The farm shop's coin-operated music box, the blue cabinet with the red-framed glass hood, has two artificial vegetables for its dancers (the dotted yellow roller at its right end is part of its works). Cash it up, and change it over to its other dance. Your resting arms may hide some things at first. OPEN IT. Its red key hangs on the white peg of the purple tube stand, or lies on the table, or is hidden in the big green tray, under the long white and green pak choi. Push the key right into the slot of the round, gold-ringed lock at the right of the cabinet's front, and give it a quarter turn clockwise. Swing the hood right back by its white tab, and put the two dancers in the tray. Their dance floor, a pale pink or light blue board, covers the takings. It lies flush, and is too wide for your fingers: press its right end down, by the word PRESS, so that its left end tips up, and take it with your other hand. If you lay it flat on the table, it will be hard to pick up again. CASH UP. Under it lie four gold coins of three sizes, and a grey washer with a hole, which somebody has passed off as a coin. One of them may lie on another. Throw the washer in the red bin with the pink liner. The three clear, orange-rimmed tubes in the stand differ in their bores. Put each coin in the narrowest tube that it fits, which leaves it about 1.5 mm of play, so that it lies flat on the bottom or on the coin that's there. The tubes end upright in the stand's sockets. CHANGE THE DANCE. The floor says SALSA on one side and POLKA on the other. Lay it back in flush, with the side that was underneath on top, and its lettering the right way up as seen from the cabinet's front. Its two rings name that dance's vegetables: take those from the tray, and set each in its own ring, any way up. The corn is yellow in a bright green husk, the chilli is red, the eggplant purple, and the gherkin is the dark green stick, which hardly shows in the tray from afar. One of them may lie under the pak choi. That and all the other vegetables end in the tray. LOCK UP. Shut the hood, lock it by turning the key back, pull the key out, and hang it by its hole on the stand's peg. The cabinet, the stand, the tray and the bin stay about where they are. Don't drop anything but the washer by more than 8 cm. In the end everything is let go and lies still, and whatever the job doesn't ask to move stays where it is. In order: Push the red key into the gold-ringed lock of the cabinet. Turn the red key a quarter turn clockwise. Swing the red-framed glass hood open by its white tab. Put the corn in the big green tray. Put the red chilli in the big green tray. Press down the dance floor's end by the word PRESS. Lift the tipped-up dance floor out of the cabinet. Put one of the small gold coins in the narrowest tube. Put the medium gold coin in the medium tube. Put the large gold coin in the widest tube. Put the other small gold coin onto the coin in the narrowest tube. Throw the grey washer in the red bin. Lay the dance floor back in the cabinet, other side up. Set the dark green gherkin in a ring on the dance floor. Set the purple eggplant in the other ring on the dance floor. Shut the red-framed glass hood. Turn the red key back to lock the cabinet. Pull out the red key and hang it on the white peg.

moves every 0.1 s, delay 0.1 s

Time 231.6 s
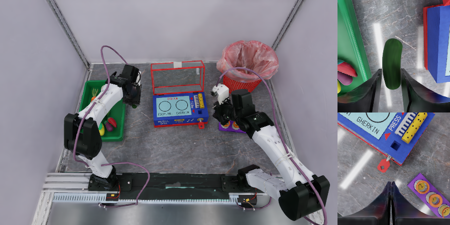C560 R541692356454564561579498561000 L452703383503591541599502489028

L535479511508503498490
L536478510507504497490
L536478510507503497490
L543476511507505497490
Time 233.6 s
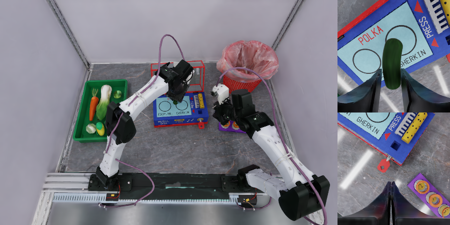C560 R541692356454564561579498561000 L504700382517592536587503451028

L520512511507501493490
L519512511507501493490
L519505510507501492490
L518501511508501492490
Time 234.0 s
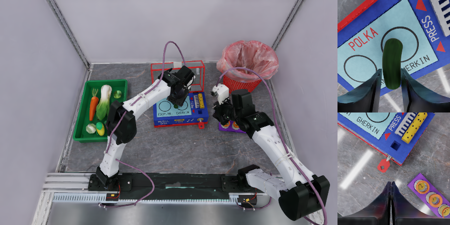C560 R541692356454564561579498561000 L505707382517592535586503450028

L517500511507500492490
L516499510507500493490
L515497510507500492490
L515498510507500493490
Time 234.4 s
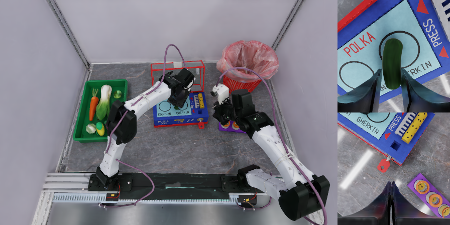C560 R541692356454564561579498561000 L506710383517592536586503450028

L514499509506500493490
L514497509507500493490
L513497508506500493490
L513496508506500494490
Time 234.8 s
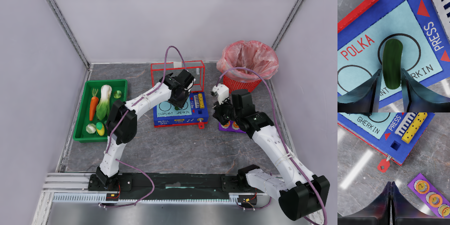C560 R541692356454564561579498561000 L506713384518591537586503450028

L513494508506500494490
L513494508505500494490
L513494507505500494490
L513494507505500494490
L512494507505500494490
L511494506505500495490
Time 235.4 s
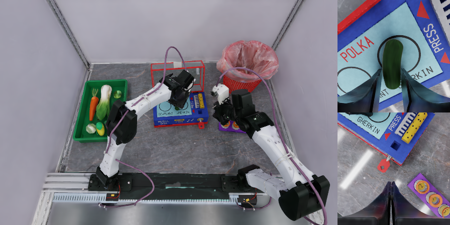C560 R541692356454564561579498561000 L507713384519590538586503450028

L509494505504500495490
L507494504503500496490
L506494503502500497490
L504495502502500497490
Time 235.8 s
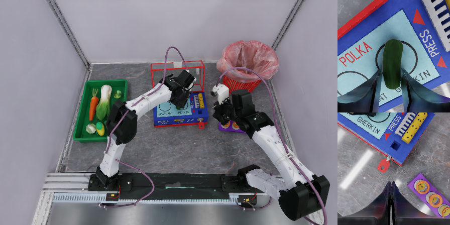C560 R541692356454564561579498561000 L508713385521589540586502450028

L504494501502500498490
L504495501
L504495501
L503495501
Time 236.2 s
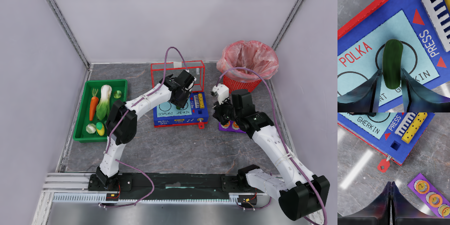C560 R541692356454564561579498561000 L508712385522589540586502449028

L503495501
L499496500
L496496501
L496497501
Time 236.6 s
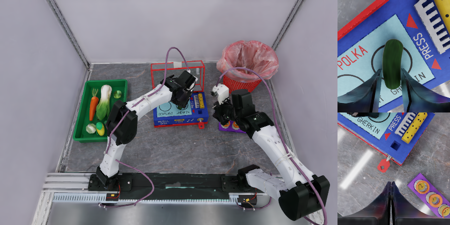C560 R541692356454564561579498561000 L510712385523588541586501449028

L496497501
L496497500499499500514
L496496500499499500514
L497497500499499500513
L499496500
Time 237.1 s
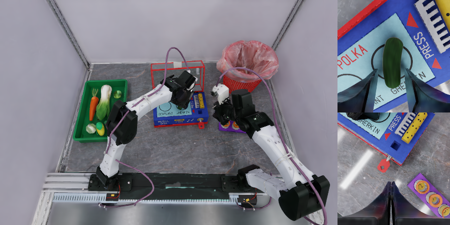C560 R541692356454564561579498561000 L510712385523589541586501449040

L500476500
L501455500
L500442501
L496444500
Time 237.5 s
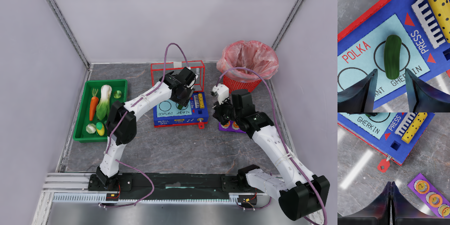C560 R541692356454564561579498561000 L511700386526586543586500449041

L478466491496495503500
L463484486493490505500
L450509484491486507500
L446513484492483505500
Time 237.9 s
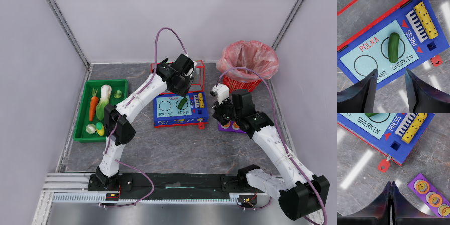C560 R541692356454564561579498561000 L505688384524587543589499454041

L447511487496482503500
L451510491499482501500
L455512496501482500500
L457515498501482500500
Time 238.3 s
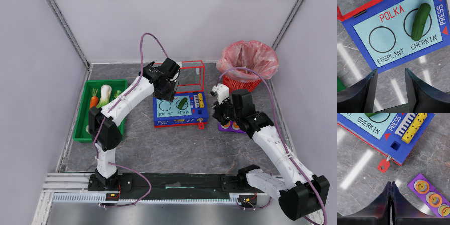C560 R541692356454564561579498561000 L488690377515590540595498469041

L457517500501482501500
L458518499501482501500
L457519499502482501500
L470514501502487501500
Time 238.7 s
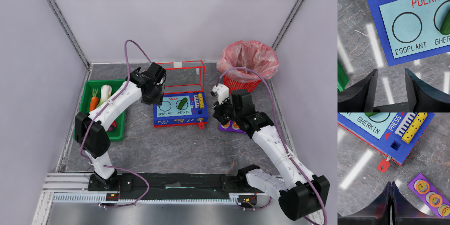C560 R541692356454564561579498561000 L476694375509591540599498483041

L470514501502487501500
L468514501502487501500
L459520497500485502500
L452519495500483503500
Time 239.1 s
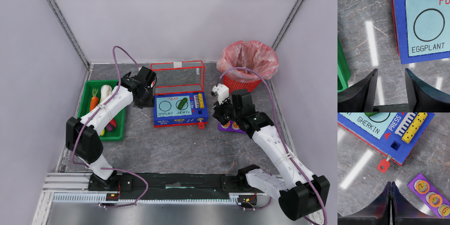C560 R541692356454564561579498561000 L464697372504591540600497497041

L453518496501483503500
L454518495500483503500
L468515498500488502500
L467516499500488502500
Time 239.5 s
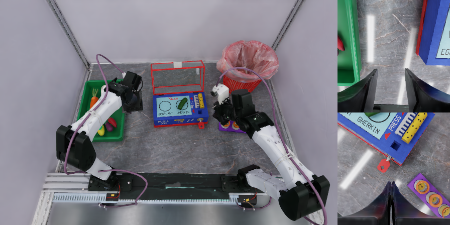C560 R541692356454564561579498561000 L450700370497592540599497514041

L465517497500488503500
L457520493499485503500
L466516496499488503500
L467515496499488503500
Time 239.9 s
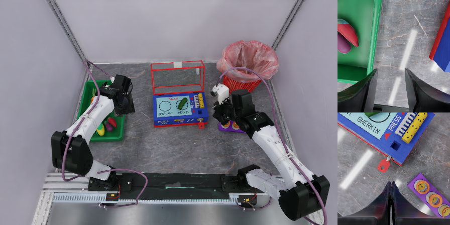C560 R541692356454564561579498561000 L439703367492592538596498527041

L465517496499488503500
L457521492498486503500
L465517494498489502500
L468516495498490502500
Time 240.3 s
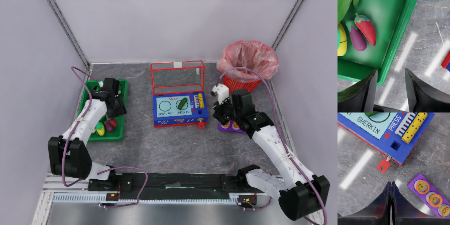C560 R541692356454564561579498561000 L430706366487592536593498538041

L472516496498492502500
L470518494498492502500
L471517493497492502500
L478515495498495502500
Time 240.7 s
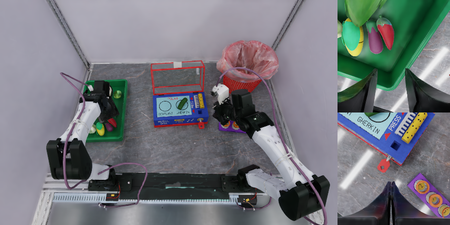C560 R541692356454564561579498561000 L420708364482592534587499550041

L487512497
L491515498
L492516498498500501500
L492518498
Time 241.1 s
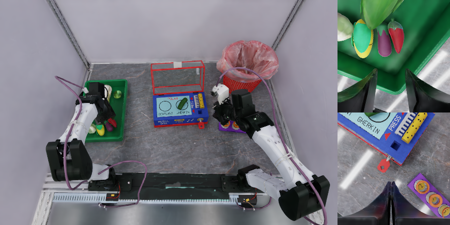C560 R541692356454564561579498561000 L417710363481592533585499553041

L492518498498499501500
L493518498
L493518498
L494517499498500501500
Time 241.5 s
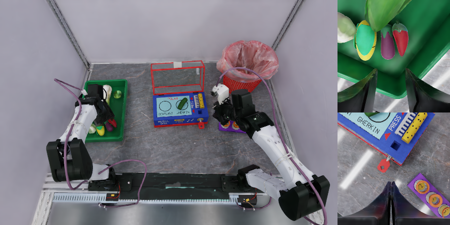C560 R541692356454564561579498561000 L415712362480592533584499554041

L495515499
L497513499
L498512499497501501500
L498512498497501501500
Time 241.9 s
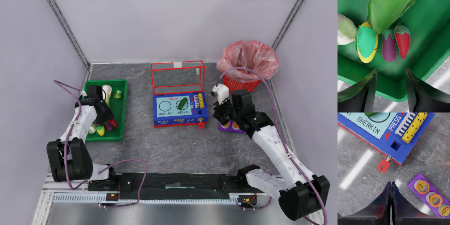C560 R541692356454564561579498561000 L415713363480592533583498555041

L498512498497501501500
L498512498497501501500
L498511498497501501500
L498508498497501501500
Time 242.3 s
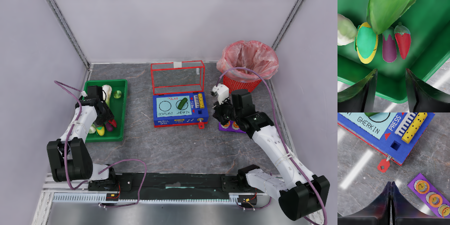C560 R541692356454564561579498561000 L414714363480592533584499555041

L498505499
L498502499
hold
hold
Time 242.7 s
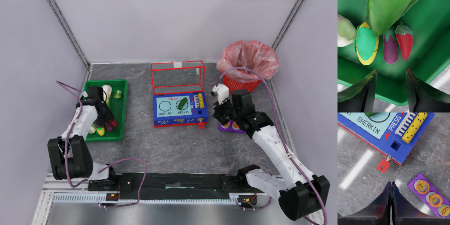C560 R541692356454564561579498561000 L414716362480593532584500554041

hold
L500512499499499500500
L499523498498499499500
L499523498
L499522501
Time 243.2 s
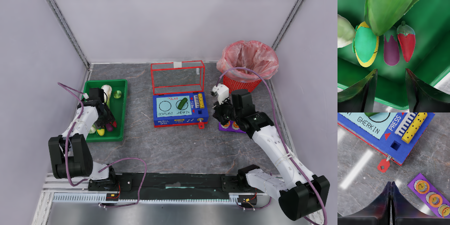C560 R541692356454564561579498561000 L414722360480594528584502554041

L501516505501499499500
L501515506
L501515504
L501510504
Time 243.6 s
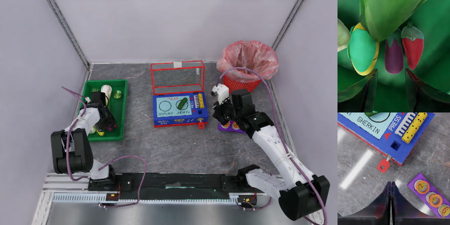C560 R541692356454564561579498561000 L414727361480594527584502555041

L501507504
L501506505
L502507504
L502509502
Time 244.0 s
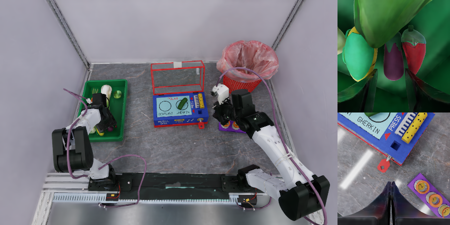C560 R541692356454564561579498561000 L414730361480594528584502555041

L502509502
L502506502
L502502503
L501500503
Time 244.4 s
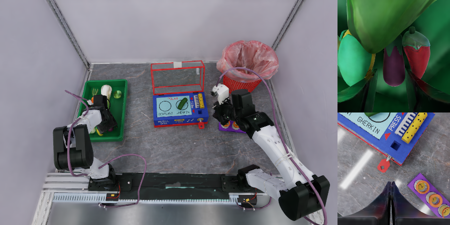C560 R541692356454564561579498561000 L414732361480594528584502555041

L502499503
L502500502
L502500501
L502499501500499499474
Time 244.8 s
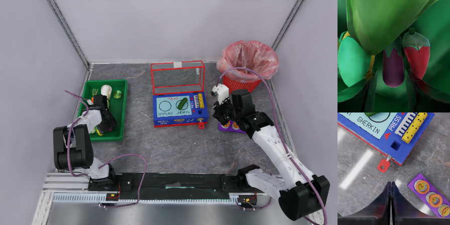C560 R541692356454564561579498561000 L414732361480594528584502555041

L502499501500499499474
L502499501500499499481
L501499501500499499486
L501499501500499499486
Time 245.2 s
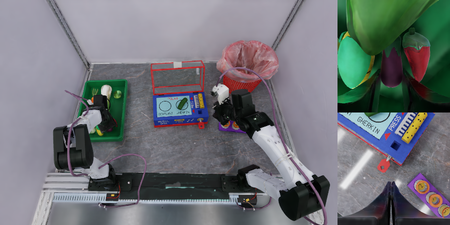C560 R541692356454564561579498561000 L414732361480594528584502555029

L501499501500500499486
hold
hold
L504490496
L507480492
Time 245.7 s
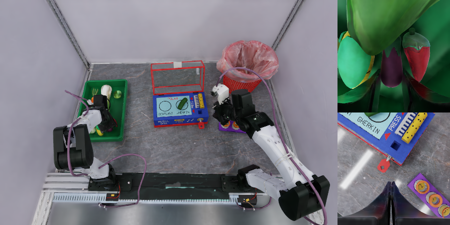C560 R541692356454564561579498561000 L414732361480594528583501555029

L508467490
L507455492
L505441496
L503435495
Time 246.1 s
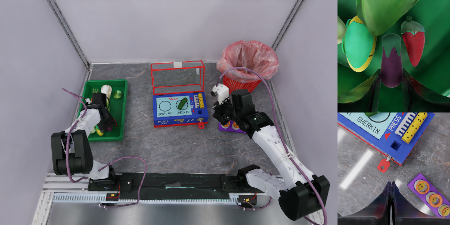C560 R541692356454564561579498561000 L415724360481594528583500556029

L506441490498503501490
L510449486497505501490
L524473479496512501490
L535490476496518501490
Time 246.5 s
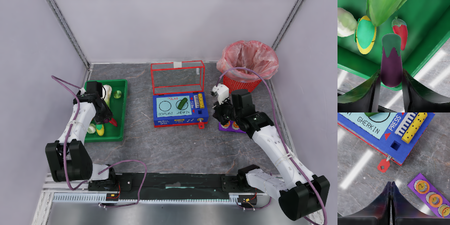C560 R541692356454564561579498561000 L418705361482593531585499553029

L531499479497516501490
L532496485498517501490
L532491490498517502490
L531488493499516502490
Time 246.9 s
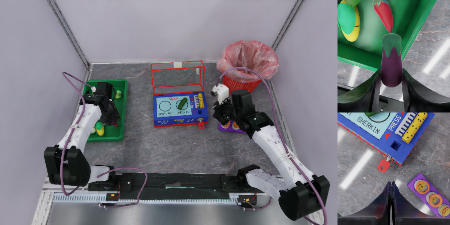C560 R541692356454564561579498561000 L429705357487594531592500538029

L535482502501517501490
L533480509501516501490
L535480513501517502490
L538483515500517502490
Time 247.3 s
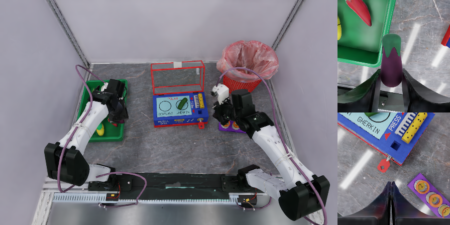C560 R541692356454564561579498561000 L441699359493594533598500522029

L538484516500517502490
L537486517500517502490
L524490511500513502490
L525490510500514501490
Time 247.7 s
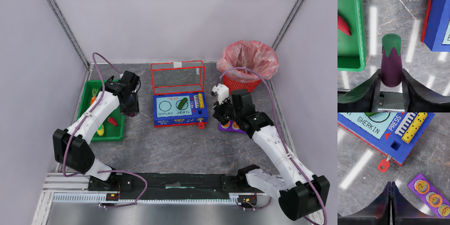C560 R541692356454564561579498561000 L454695366498594534600500507029

L527489511500515501490
L536486517501517501490
L528489512501514501490
L527491511501515501490
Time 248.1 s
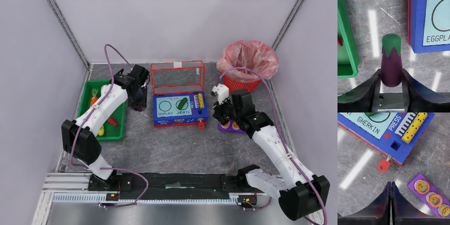C560 R541692356454564561579498561000 L464693371502594534600499495029

L528491511500515502490
L536489517501518501490
L542494519501520501490
L541499516500520502490
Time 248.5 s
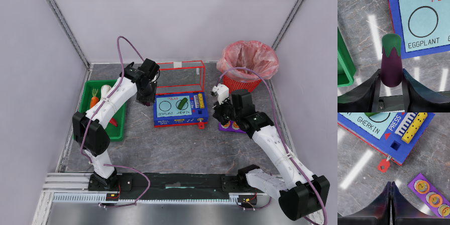C560 R541692356454564561579498561000 L474691377507594534598500483029

L536501514500519502490
L529514511500517502490
L521524507500514501490
L513522504501510501490
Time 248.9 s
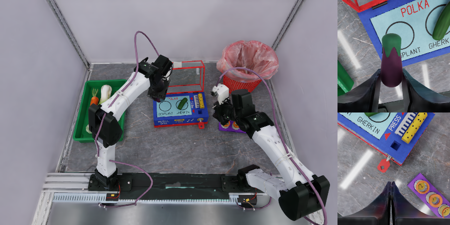C560 R541692356454564561579498561000 L484695381510594532595501469029

L510524504502508500490
L509524504503507500490
L509524504503506499490
L508517503503505499490
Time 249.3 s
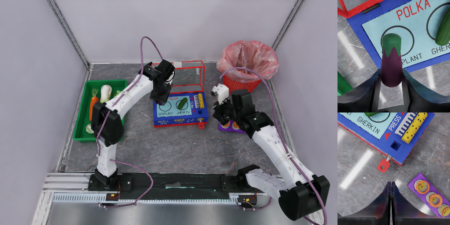C560 R541692356454564561579498561000 L485703381510595530594501466029

L508513504503505499490
L507511504503504499490
L505513502502504500490
L504514500502504500490
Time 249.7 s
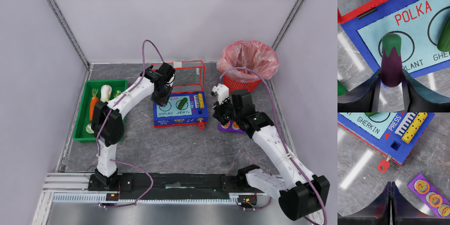C560 R541692356454564561579498561000 L485706382511594531594501465029

L504513500502504500490
L504512500502504500490
L504510501502504500490
L504507501502504500490
